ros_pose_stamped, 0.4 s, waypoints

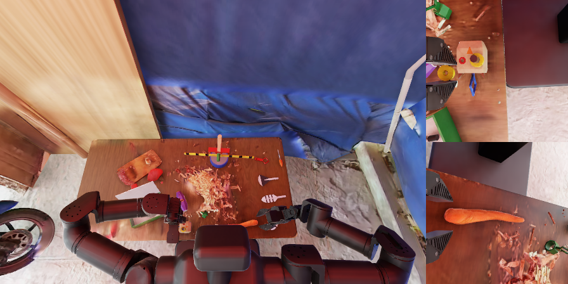R 204 -225 55, -8 49 -87, 99 16 0, 44. L 206 197 91, 1 1 -100, 4 100 1, 24. Camera 64 8 1268, 45 1 -90, -1 -100 -1
right_pose: {position: {x: 0.2041, y: -0.2253, z: 0.0554}, orientation: {x: -0.625, y: -0.737, z: -0.167, w: 0.197}}
right_gripper: {position: 0.0445}
left_pose: {position: {x: 0.2064, y: 0.1968, z: 0.0915}, orientation: {x: 0.023, y: 1.000, z: 0.003, w: 0.003}}
left_gripper: {position: 0.0241}

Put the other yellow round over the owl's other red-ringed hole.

right_pose: {position: {x: 0.2041, y: -0.2252, z: 0.0554}, orientation: {x: -0.625, y: -0.737, z: -0.166, w: 0.198}}
right_gripper: {position: 0.0454}
left_pose: {position: {x: 0.1951, y: 0.1793, z: 0.0861}, orientation: {x: 0.072, y: 0.997, z: 0.002, w: -0.002}}
left_gripper: {position: 0.0000}
